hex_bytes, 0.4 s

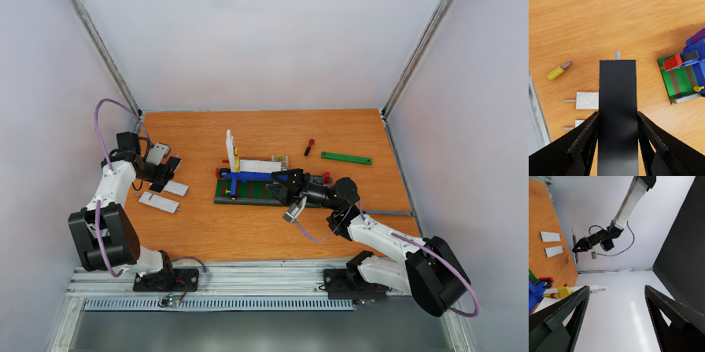R 24 648 375, -96 -18 21, 17 -98 -9, 72. L -346 812 504, 19 88 44, 94 -4 -33, 46. Camera 944, 0 85 52, 100 0 0

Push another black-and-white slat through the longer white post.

8017FC8008008008003899DD8BA6C57558857989F3
